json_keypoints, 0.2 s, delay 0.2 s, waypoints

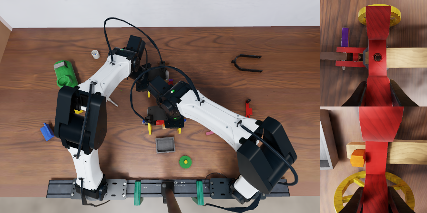R 253 -17 90, 2 1 -100, 100 3 2, 20. L 401 50 92, 4 -49 -87, -100 -3 -3, 20. Camera 56 27 794, 34 0 -94, 0 -100 0
{"right": {"points": [250.0, -18.0, 210.4, 232.9, -17.9, 89.9, 272.8, -16.7, 90.9]}, "left": {"points": [396.1, 109.0, 196.1, 381.1, 49.9, 90.9, 421.0, 50.9, 92.2]}}

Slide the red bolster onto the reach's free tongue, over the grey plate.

{"right": {"points": [256.7, -17.0, 210.4, 244.5, -16.8, 90.5, 268.1, -15.9, 90.4]}, "left": {"points": [399.2, 109.8, 194.0, 390.3, 50.4, 89.5, 413.9, 51.1, 89.7]}}
